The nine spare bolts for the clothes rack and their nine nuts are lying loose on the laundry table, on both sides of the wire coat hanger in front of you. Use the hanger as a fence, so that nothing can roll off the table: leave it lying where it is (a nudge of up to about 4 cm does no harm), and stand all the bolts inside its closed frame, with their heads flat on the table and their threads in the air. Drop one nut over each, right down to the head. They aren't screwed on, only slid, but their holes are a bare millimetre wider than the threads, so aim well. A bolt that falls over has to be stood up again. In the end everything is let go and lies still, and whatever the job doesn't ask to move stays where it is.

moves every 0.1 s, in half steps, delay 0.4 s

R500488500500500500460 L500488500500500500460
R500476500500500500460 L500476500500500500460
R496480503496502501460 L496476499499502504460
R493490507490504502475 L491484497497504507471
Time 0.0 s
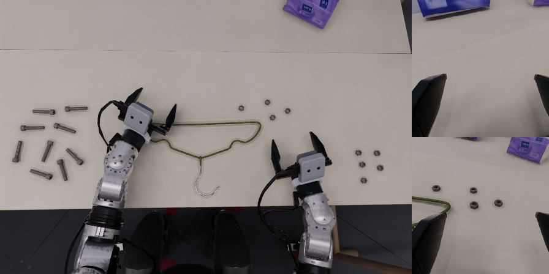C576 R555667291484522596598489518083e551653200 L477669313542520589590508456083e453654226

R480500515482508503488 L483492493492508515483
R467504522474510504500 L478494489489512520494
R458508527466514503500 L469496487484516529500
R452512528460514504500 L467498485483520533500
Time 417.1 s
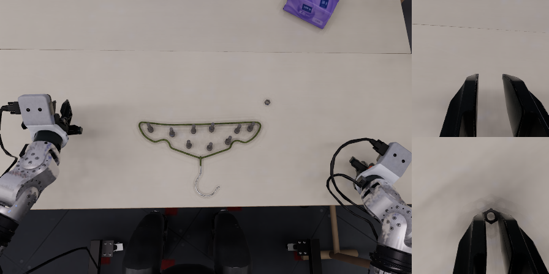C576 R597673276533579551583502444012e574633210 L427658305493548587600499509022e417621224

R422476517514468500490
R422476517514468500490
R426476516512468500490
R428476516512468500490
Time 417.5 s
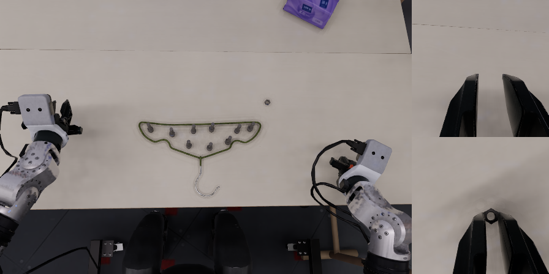C576 R584669279521576562592505462012e573634207 L427658305493548587600499509022e417621224

R428478516512468500490
R426476516514468500490
R426478516514468498490
R426476516514468498490
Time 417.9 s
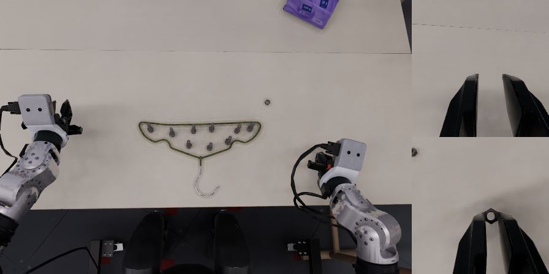C576 R570667281507572569598508481012e572635207 L427658305493548587600499509022e417621224

R424476516512468500490
R424476516512470500490
R423480514512470500490
R425482514512468500490
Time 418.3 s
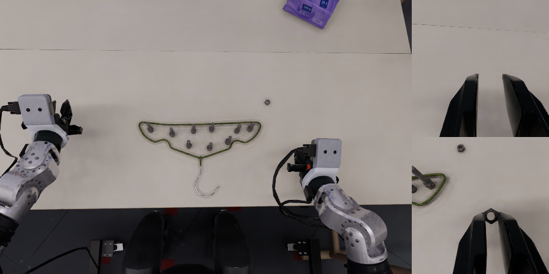C576 R556665282493568573600509502012e572636208 L427658305493548587600499509022e417621224

R427480514512468500490
R426478516512468500490
R423478514512468500490
R425478514512468500490
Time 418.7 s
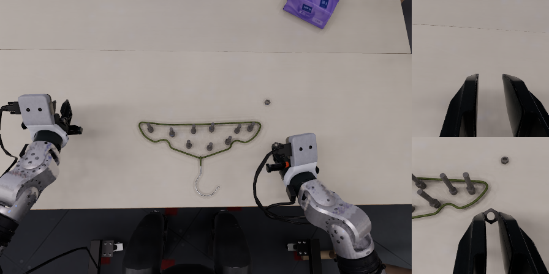C576 R542662285478564574597508521012e570637212 L427658305493548587600499509022e417621224

R425482512512470500490
R425486514512470500490
R427494514512470500490
R435500514512472500490
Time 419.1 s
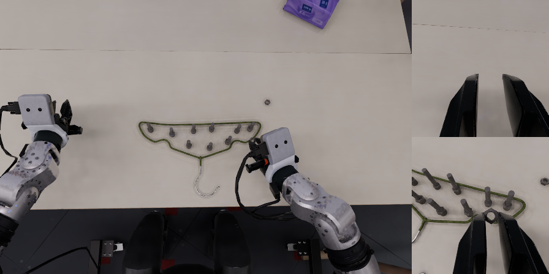C576 R529659287463559572591507541012e568637218 L427658305493548587600499509022e417621224

R453500512510480500490
R463502512508484501490
R467500511508486501490
R470500513508488501490
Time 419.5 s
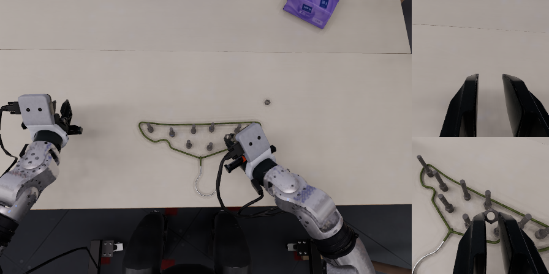C576 R515658288450556566581504558012e565637223 L427658305493548587600499509022e417621224

R476500512508490501490
R482500511506494501490
R485500510506496501490
R488498514506498501490
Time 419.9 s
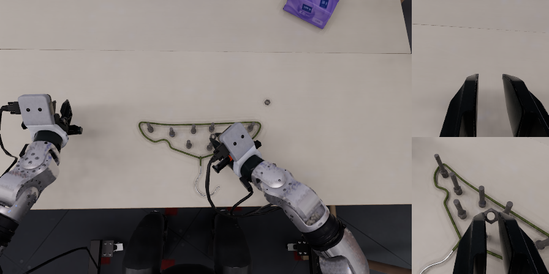C576 R508661289443554562575503566012e563638226 L427658305493548587600499509022e417621224

R489496518506498501490
R489496520
R493494517
R496490513
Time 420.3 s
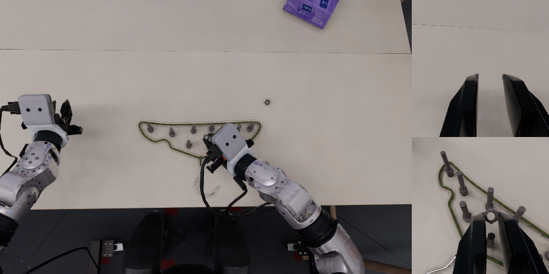C576 R505663289441554560572502569012e561638227 L427658305493548587600499509022e417621224

R498486512
R498484511
R498484511
R498484511
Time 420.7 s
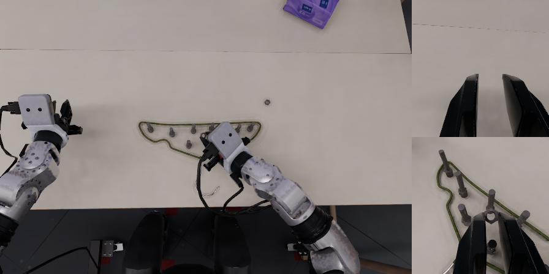C576 R504665290440554560571501570012e560639228 L427658305493548587600499509022e417621224

R498484511
R497484509
R497484509
R497484509
R497484509
R497484509
R497484509
R497486509
R499490506
R501494504
R501496504
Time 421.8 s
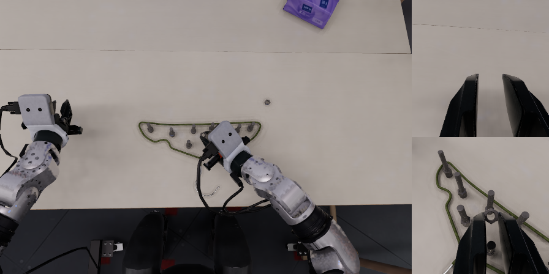C576 R503665291440553560571501570012e560639229 L427658305493548587600499509022e417621224

R501496504
R501496504
R501496504
R503496504
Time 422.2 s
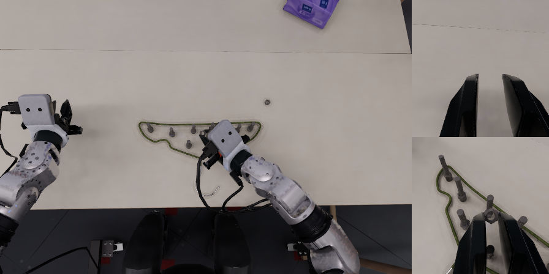C576 R503663291440552561571500570012e560639229 L427658305493548587600499509022e417621224

R502496502
R502498502
R500498502
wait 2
R493502509
R488504516
R487508518
R488510514
R493508507
R495508507
R493508509
R491508509
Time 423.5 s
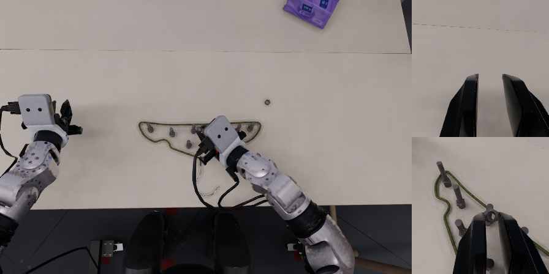C576 R501664294440552561571501570012e558639231 L427658305493548587600499509022e417621224

R493508507
R495508505
R497506505
R498502502
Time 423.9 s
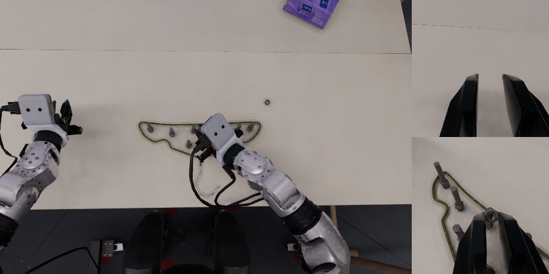C576 R500665295440552561572501570012e556639232 L427658305493548587600499509022e417621224

hold
hold
hold
R494502503
